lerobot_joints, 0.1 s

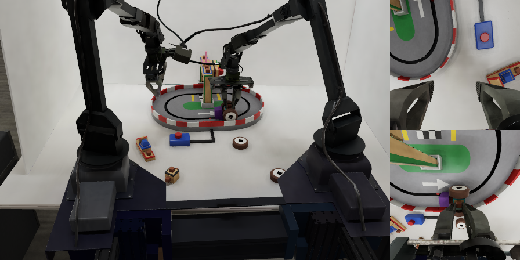R joints 26 32 3 -1 54 27, 404 -83 78, 0 1 -100, 1 -100 -1, 13. L joints -20 0 28 0 50 78, 347 161 183, 18 -7 -98, -97 16 -19, 59. Camera -723 124 713, 84 -6 -55, -7 -100 0
{"right_j1.pos": 26.1, "right_j2.pos": 32.1, "right_j3.pos": 3.4, "right_j4.pos": -1.0, "right_j5.pos": 54.3, "right_j6.pos": 26.8, "right_grip.pos": 19, "left_j1.pos": -20.1, "left_j2.pos": 0.1, "left_j3.pos": 28.1, "left_j4.pos": -0.4, "left_j5.pos": 49.9, "left_j6.pos": 78.3, "left_grip.pos": 88}

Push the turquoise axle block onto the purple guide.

{"right_j1.pos": 26.1, "right_j2.pos": 32.1, "right_j3.pos": 3.1, "right_j4.pos": -1.0, "right_j5.pos": 54.3, "right_j6.pos": 27.2, "right_grip.pos": 0, "left_j1.pos": -20.1, "left_j2.pos": 0.1, "left_j3.pos": 28.1, "left_j4.pos": -0.4, "left_j5.pos": 49.9, "left_j6.pos": 78.3, "left_grip.pos": 89}
